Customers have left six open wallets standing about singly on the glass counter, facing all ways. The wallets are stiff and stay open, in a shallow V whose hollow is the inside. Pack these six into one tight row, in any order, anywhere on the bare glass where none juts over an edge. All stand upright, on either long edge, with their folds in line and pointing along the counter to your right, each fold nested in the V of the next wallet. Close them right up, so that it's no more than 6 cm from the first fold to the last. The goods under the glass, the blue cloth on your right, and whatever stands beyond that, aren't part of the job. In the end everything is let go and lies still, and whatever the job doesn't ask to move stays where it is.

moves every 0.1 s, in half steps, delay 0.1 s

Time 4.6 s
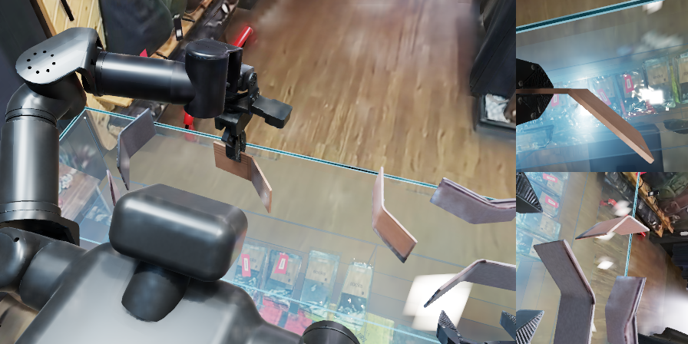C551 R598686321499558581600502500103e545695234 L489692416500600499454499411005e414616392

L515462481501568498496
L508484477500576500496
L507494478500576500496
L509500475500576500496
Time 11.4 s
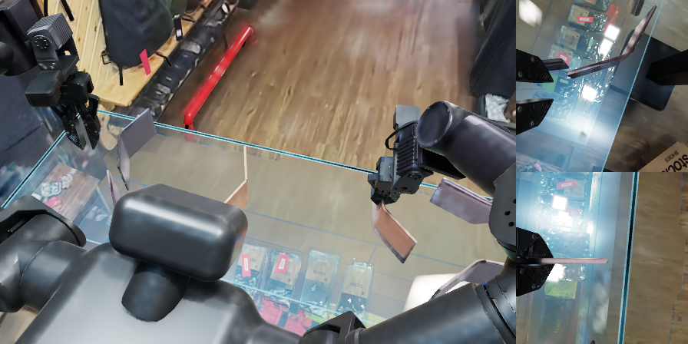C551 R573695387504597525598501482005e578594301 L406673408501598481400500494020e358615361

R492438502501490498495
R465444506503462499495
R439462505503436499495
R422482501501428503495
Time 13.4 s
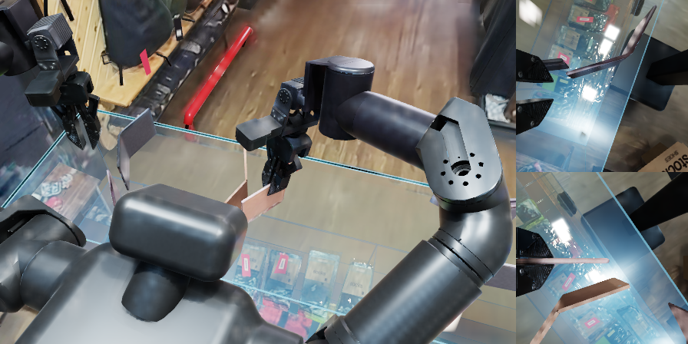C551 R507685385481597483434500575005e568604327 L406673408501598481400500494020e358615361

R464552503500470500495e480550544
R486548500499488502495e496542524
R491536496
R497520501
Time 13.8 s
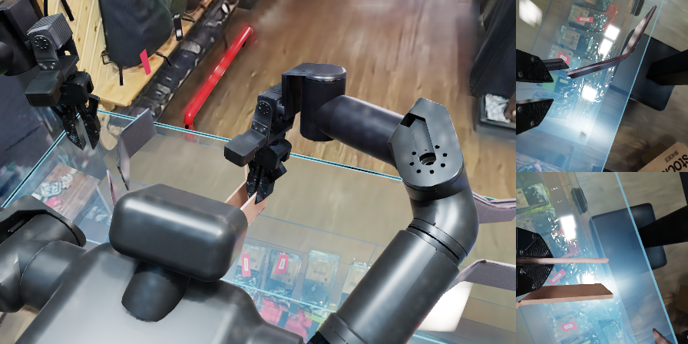C551 R501694385484597479420500560005e563612335 L406673408501598481400500494020e358615361

R500514500
R500506500
hold
hold
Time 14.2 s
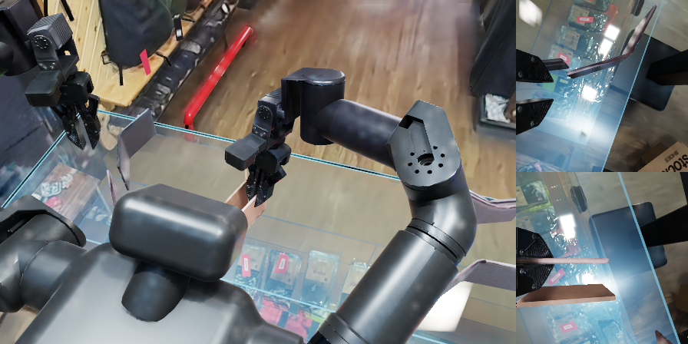C551 R501696385484596479420500560005e563613335 L406673408501598481400500494020e358615361

hold
R499500502500500500515
R499500502500500500515
R500490500500500500513
R500480500500500500505
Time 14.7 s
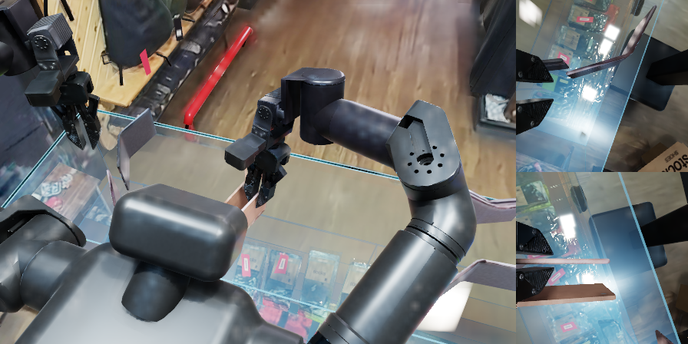C551 R501696385484596479420500560016e563612335 L406673408501598481400500494020e358615361

R499450502
R501426503
R538422511497514505500
R577430515491526511500
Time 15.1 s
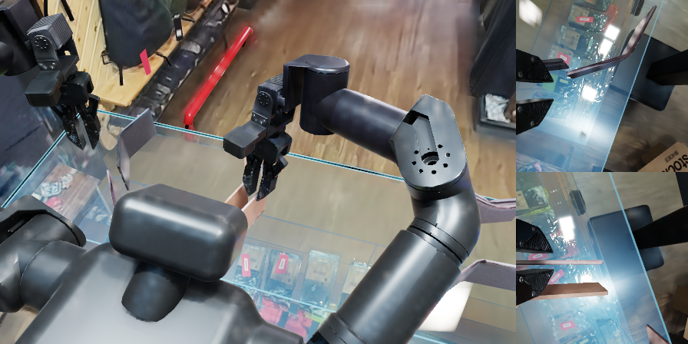C551 R502686385483596478421501561019e564610333 L406673408501598481400500494020e358615361

R618462521486538514500e563528460
R635490521483544518500
R642504518484548521500
R642504518488550518500
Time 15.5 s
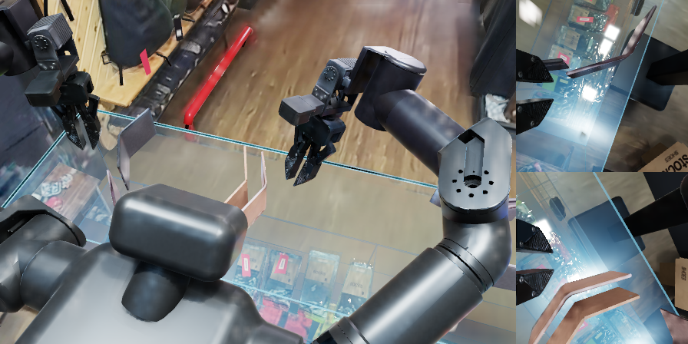C551 R525678388467591475440500580019e575614326 L406673408501598481400500494020e358615361

R643504513493550514500
R643504509496550509500
R644502505498550503500
R645502503500550500500
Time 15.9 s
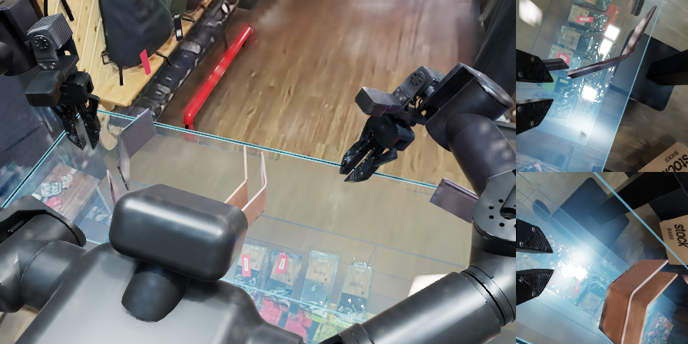C551 R554679391452586485471500596019e584620316 L406673408501598481400500494020e358615361

R646502497501550491500
R646500494501550484500
R642496489499550476500
R645496484497552469500
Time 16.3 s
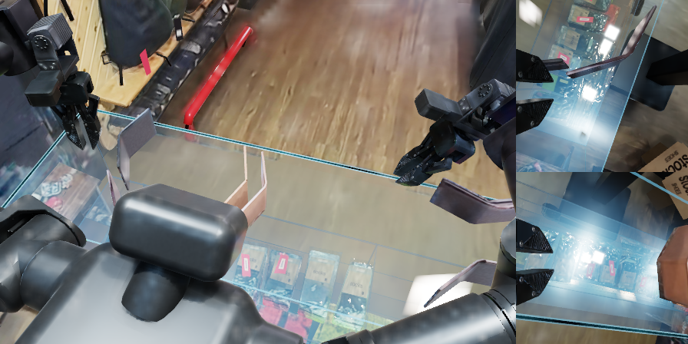C551 R584680390457590502507501600019e589620307 L406673408501598480400500494020e358615361

R641494479492550466500
R639494475488550463500
R623494478486544464500
R605494479483538467500
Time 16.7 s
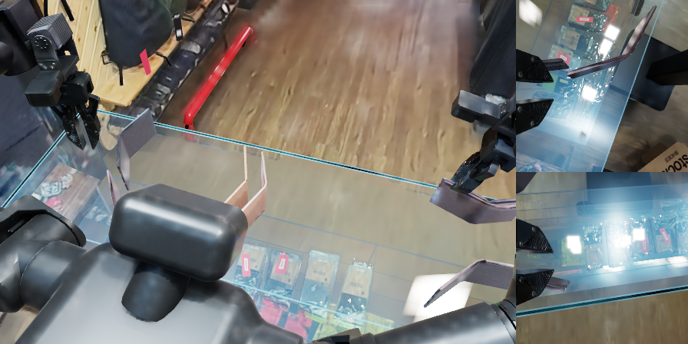C551 R614680386484598507543501590019e589616303 L406673408501598480400500494020e358615361

R572496486488526478500
R547498491493518486500
R525500495496510492500e490490515
R507502500e493492510
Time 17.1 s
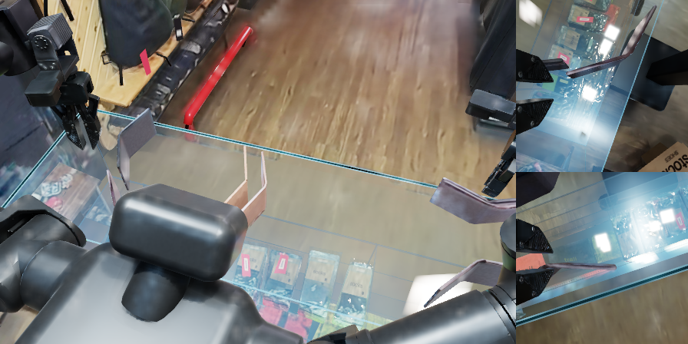C551 R628680383499600501558500581019e587614306 L406673408501598481400500494020e358615361

R504498498
hold
hold
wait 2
R492502509500500500515
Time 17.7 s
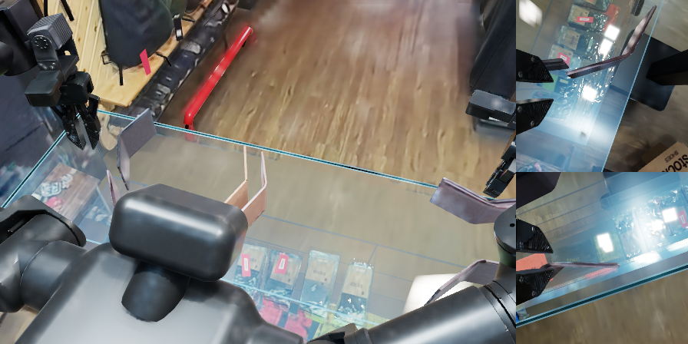C551 R628680383500600500559500581019e586613308 L406673408501598480400500494020e358615361

R486506517500500500515
R479528524500500500511
R478546526
R484560513
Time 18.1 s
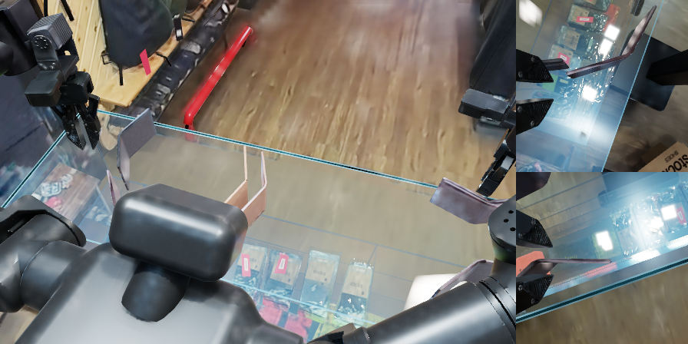C551 R626683386501600501559499580032e586614309 L406673408501598480400500494020e358615361

R492564504
R497554498
R498542496
R498520499
